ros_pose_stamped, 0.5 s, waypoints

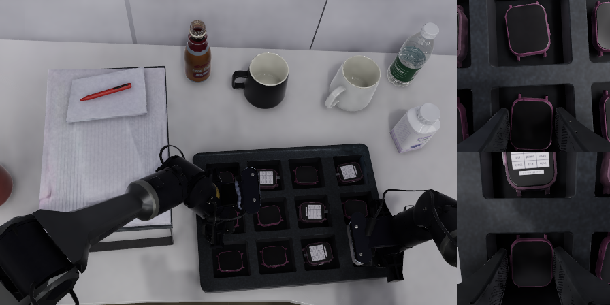R 202 -284 33, -1 23 -97, 100 9 1, 40. L 257 -25 33, 3 -34 -94, -100 -7 -1, 41. Camera -14 21 933, 41 -5 -91, 1 -100 6
right_pose: {position: {x: 0.2015, y: -0.2837, z: 0.0330}, orientation: {x: -0.671, y: -0.732, z: -0.081, w: 0.083}}
right_gripper: {position: 0.0404}
left_pose: {position: {x: 0.2574, y: -0.0250, z: 0.0328}, orientation: {x: 0.720, y: -0.672, z: 0.130, w: 0.116}}
left_gripper: {position: 0.0405}

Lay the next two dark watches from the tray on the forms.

right_pose: {position: {x: 0.2012, y: -0.2833, z: 0.0389}, orientation: {x: -0.671, y: -0.732, z: -0.080, w: 0.087}}
right_gripper: {position: 0.0283}
left_pose: {position: {x: 0.2577, y: -0.0252, z: 0.0369}, orientation: {x: 0.720, y: -0.672, z: 0.129, w: 0.115}}
left_gripper: {position: 0.0278}
